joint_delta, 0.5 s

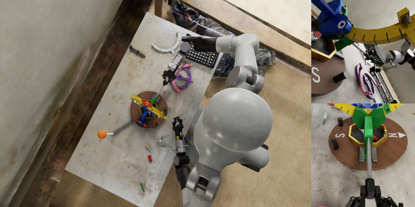R joints 11 56 -41 -77 30 -18 57, 332 -193 84, 12 86 -50, 99 -14 -1, 16. L joints 22 38 50 -91 -67 -13 -32, 169 -2 73, 50 -85 -16, -36 -37 86, 25. Camera 256 127 1434, 6 -12 -99, -91 -42 0

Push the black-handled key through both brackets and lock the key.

R507481492477484531477484 L500500500500500500500501
